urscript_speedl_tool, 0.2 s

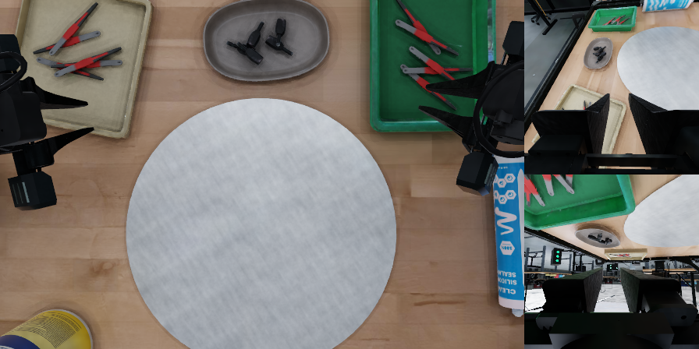R 197 567 99, -80 53 28, -32 1 -95, 22. L -227 569 78, 68 70 22, 20 10 -97, 27. Camera 704, -1 100 2, 100 1 0

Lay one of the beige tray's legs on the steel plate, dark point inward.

speedl(in_tool([0.120, -0.223, 0.087, 0.52, 1.08, 0.42]), a=5) # right
rq_move(184) # right
speedl(in_tool([-0.103, -0.158, 0.105, 0.14, -1.50, -0.30]), a=5) # left
rq_move(171) # left
